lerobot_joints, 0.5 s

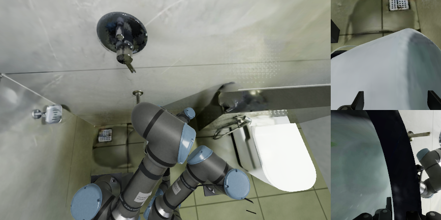R joints 45 -215 -63 -127 55 120, 151 -46 235, 82 0 58, -58 -1 82, 15. L joints -129 -148 -100 -45 111 -132, 369 -51 379, -5 49 -87, 100 -1 -7, 87. Camera 121 26 1457, 34 -9 -94, -9 -99 6
{"right_j1.pos": 45.3, "right_j2.pos": -214.8, "right_j3.pos": -63.1, "right_j4.pos": -126.9, "right_j5.pos": 55.1, "right_j6.pos": 119.6, "right_grip.pos": 17, "left_j1.pos": -129.1, "left_j2.pos": -147.5, "left_j3.pos": -99.6, "left_j4.pos": -45.1, "left_j5.pos": 110.5, "left_j6.pos": -131.7, "left_grip.pos": 99}

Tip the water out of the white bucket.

{"right_j1.pos": 45.3, "right_j2.pos": -214.8, "right_j3.pos": -63.1, "right_j4.pos": -126.9, "right_j5.pos": 55.1, "right_j6.pos": 119.6, "right_grip.pos": 0, "left_j1.pos": -129.1, "left_j2.pos": -147.7, "left_j3.pos": -99.7, "left_j4.pos": -44.8, "left_j5.pos": 110.6, "left_j6.pos": -131.6, "left_grip.pos": 72}
